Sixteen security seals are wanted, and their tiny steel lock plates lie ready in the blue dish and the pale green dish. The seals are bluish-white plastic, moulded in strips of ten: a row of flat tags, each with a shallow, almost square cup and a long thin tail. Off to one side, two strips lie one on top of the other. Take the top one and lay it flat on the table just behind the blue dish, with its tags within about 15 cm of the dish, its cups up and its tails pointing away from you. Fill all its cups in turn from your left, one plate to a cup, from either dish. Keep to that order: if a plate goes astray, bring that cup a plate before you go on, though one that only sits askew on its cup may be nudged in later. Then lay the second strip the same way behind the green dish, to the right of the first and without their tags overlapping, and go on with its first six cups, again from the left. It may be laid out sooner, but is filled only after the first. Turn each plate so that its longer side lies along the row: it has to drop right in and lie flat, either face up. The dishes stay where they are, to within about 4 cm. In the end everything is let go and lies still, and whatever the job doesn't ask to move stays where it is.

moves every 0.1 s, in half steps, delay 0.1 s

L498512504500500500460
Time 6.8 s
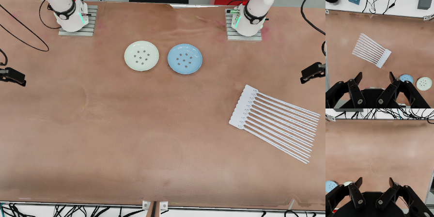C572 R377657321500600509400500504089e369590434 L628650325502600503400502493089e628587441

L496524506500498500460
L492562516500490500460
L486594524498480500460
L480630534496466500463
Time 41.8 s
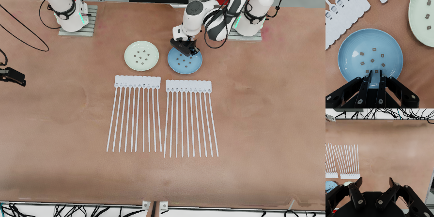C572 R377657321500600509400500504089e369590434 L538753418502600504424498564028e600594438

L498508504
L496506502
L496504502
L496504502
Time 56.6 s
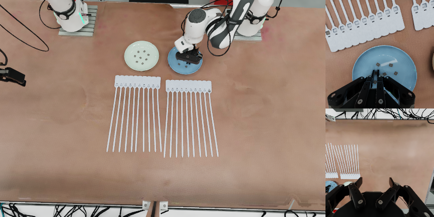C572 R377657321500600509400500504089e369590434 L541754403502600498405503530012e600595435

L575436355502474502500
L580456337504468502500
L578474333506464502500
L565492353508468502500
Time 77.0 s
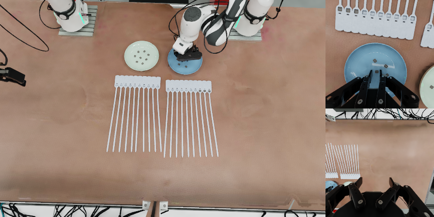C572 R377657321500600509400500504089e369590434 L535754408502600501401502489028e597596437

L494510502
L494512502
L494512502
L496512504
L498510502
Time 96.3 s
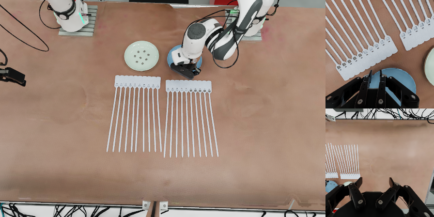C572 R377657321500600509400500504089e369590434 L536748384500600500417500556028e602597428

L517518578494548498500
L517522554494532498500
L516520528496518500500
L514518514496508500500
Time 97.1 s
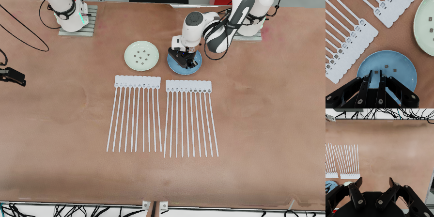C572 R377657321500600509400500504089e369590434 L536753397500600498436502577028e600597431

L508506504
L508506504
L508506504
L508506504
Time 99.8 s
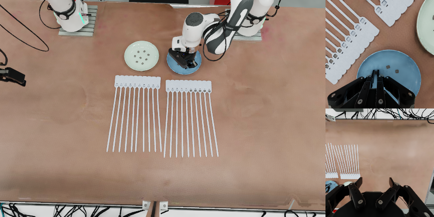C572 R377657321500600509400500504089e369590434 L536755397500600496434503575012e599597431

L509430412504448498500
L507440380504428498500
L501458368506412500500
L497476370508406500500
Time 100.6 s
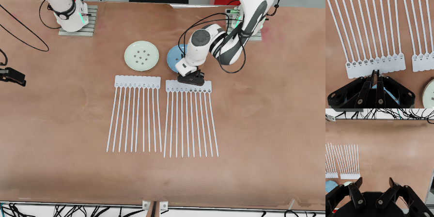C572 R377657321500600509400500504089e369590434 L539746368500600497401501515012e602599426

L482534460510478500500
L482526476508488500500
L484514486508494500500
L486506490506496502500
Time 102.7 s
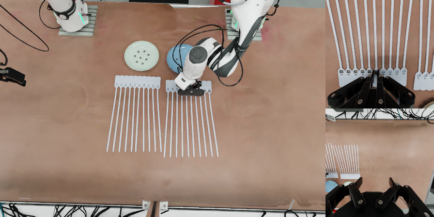C572 R377657321500600509400500504089e369590434 L536753361500600501400500502012e598606418

L500502500e498500500
L500508500e496504498
L500510502e496506496
L500510500e496506496
L500508500
L500506498
L498504498
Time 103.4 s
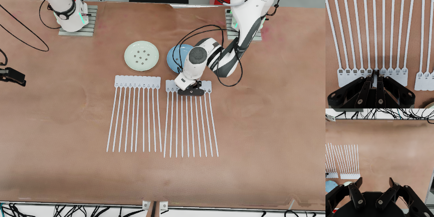C572 R377657321500600509400500504089e369590434 L537754361500600502400500502012e598606417

L498502496
L498502496
L498502496
L498502496
L498502498
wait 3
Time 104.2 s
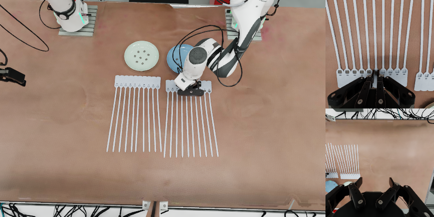C572 R377657321500600509400500504089e369590434 L536754361500600502400499502012e598607417

hold
hold
Le498500502
L502500500e498500502
Le498500502
Le498500502
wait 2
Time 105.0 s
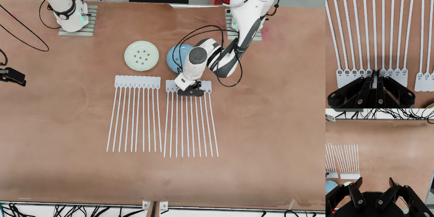C572 R377657321500600509400500504089e369590434 L536755361500600501400500502012e598607417

hold
hold
hold
L502498500500500500516
L502498500500500500516
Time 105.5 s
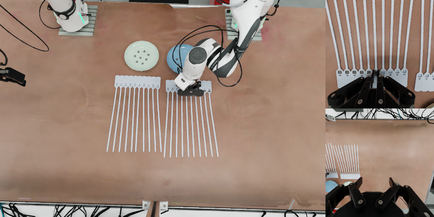C572 R377657321500600509400500504089e369590434 L536755361500600501400500502012e597607417

L502498500500500500515
hold
L500486504
L500472506500498500500
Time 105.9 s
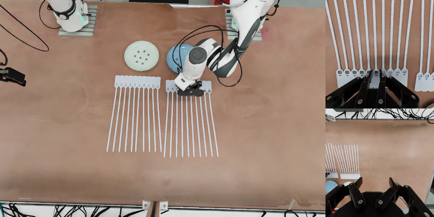C572 R377657321500600509400500504089e369590434 L536755361500600501400500502028e597606418

L490450542500482500500
L483428578500466500500
L473436630502446500500
L472450666504432502500
L476468684504422502500
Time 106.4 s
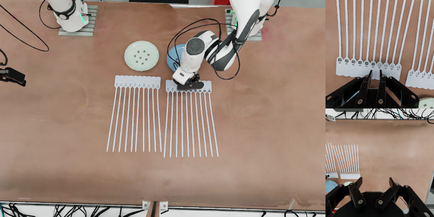C572 R377657321500600509400500504089e369590434 L532749369499600500401499484028e597602423

L478480684502418504500
L484494666502424504500
L486502650502432504500
L495514612502448502500
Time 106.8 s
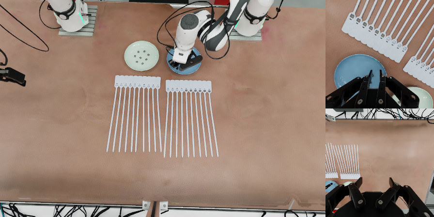C572 R377657321500600509400500504089e369590434 L525747396497600500415498448028e596597435

L501524578502462502500
L506524544502478500500
L506526522500486500500
L506524510502492500500
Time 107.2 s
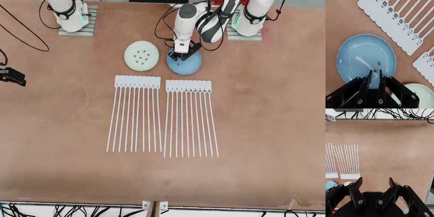C572 R377657321500600509400500504089e369590434 L524750408497600500425498434028e594596439

L502522508502494500500
L502520506
L502516506
L500512504
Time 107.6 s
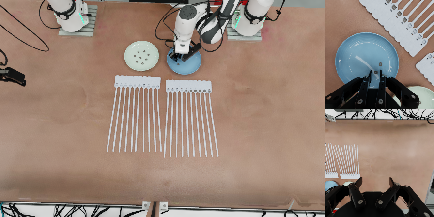C572 R377657321500600509400500504089e369590434 L524753409497600500426498433028e592597439

L500510504
L498508504
L498510506
L498510506
L498510506
L500512504
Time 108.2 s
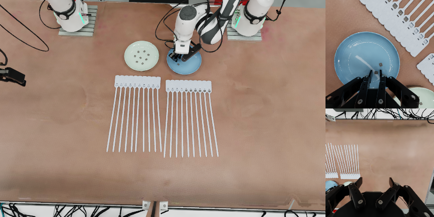C572 R377657321500600509400500504089e369590434 L524754409497600500426498433028e592598438

L500510504
L500510502
L498506502
L498504502
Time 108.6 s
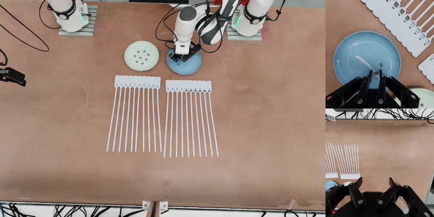C572 R377657321500600509400500504089e369590434 L524755409497600501427498432028e591598438

L498502502
hold
hold
hold
hold
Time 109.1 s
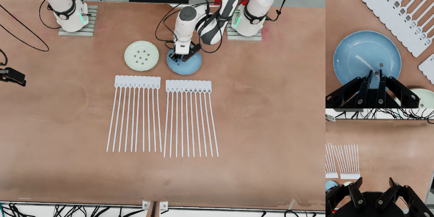C572 R377657321500600509400500504089e369590434 L524755410497600501427498432028e591598438

L498502500
L498504500
L498504500
L498504500
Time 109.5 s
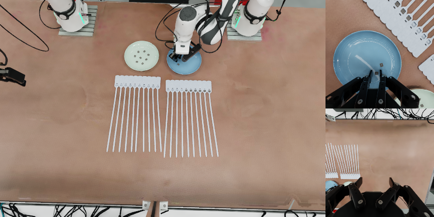C572 R377657321500600509400500504089e369590434 L524755410497600501427498431028e591598438

L498506500
L498506500
L498506500
L498506500
L500506500
L500506500
L500506500
L500506500
L500506500
L500506500
L500506500500500500484
L502506502500500500484
L502506502500500500485
L508508506
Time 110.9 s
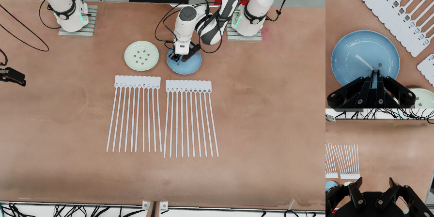C572 R377657321500600509400500504089e369590434 L523755409496600500427497431013e591598438

L510506508
L510506508
L510494508
L512482508
L514454484500508498500
L516428460500518498500
L521428414500540496500
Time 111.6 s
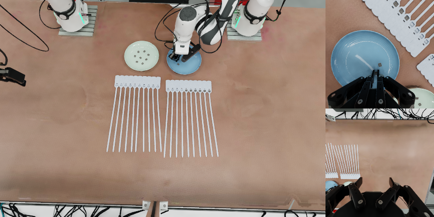C572 R377657321500600509400500504089e369590434 L523754409496600500427497432012e591598437

L529434374500558496500
L533450354500572494500
L530468350500580494500
L525480356500582494500
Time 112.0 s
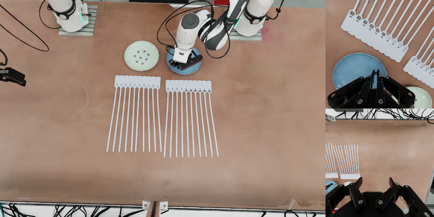C572 R377657321500600509400500504089e369590434 L526747391496600500411497454012e595597434

L519492358500582494500
L513506376502568494500
L509516392502554494500
L507522422502538494500
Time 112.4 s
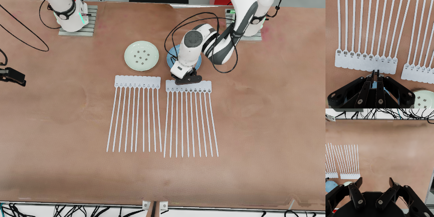C572 R377657321500600509400500504089e369590434 L529747370498600500401498489012e597601425

L505524444502526496500
L504518466502516496500
L506510476500512496500
L508500484500510496500
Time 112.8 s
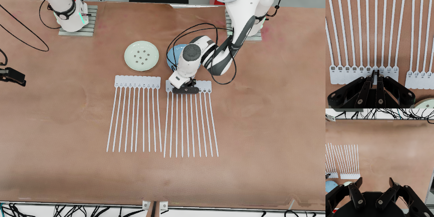C572 R377657321500600509400500504089e369590434 L529753362498600501400499499012e595607419

L510494486500508496500
L510488486498508498500
L510484486498508498500
L512482488498508498500
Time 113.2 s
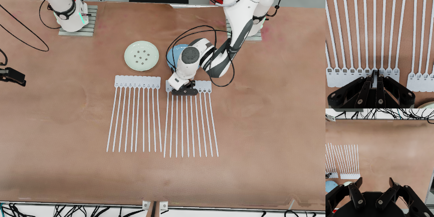C572 R377657321500600509400500504089e369590434 L529755362499600502400499500012e594609417

L512482488498508498500
L512482488498508498500
L512482488498508498500
L510482490
L508484496
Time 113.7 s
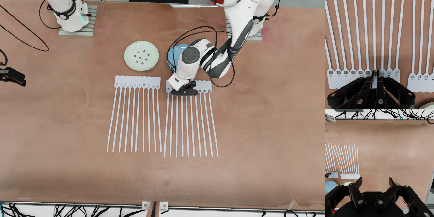C572 R377657321500600509400500504089e369590434 L529755361499600501400499502012e594609417

L506486502
L504488506
L502490506
L502494506
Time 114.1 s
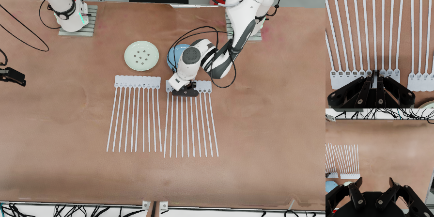C572 R377657321500600509400500504089e369590434 L530753360499600501400499503012e595608416

L502498504
L504502504
L504504504
L504504504
L502502502
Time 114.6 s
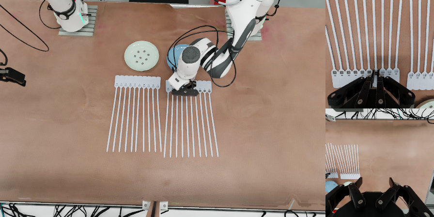C572 R377657321500600509400500504089e369590434 L530753360500600501400500504012e596608417

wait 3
L500504500e498502500
L500510500e496504498
L500512500e494506496
L500512498e494506496
L498510496
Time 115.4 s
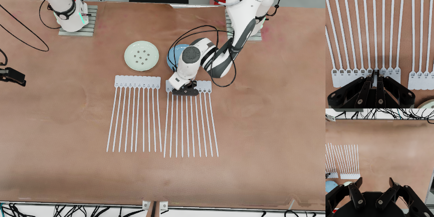C572 R377657321500600509400500504089e369590434 L530753361500600502400500504012e596608417

L496508494
L494508494
L494508494
L494508494
L494508496
